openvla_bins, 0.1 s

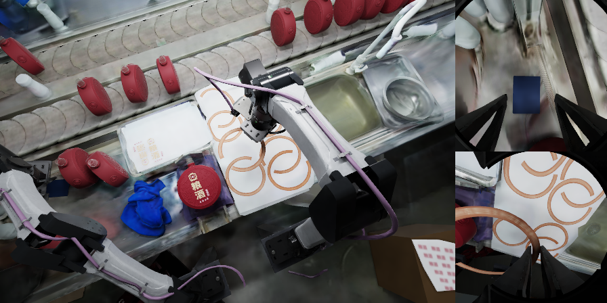R 90 -55 639, 0 29 96, 70 -68 20, 13. L -619 108 704, -44 29 85, -11 -96 26, 73. Camera 764, 0 -29 -96

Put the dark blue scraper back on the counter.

128 128 128 128 128 128 29 128 128 128 128 128 128 210
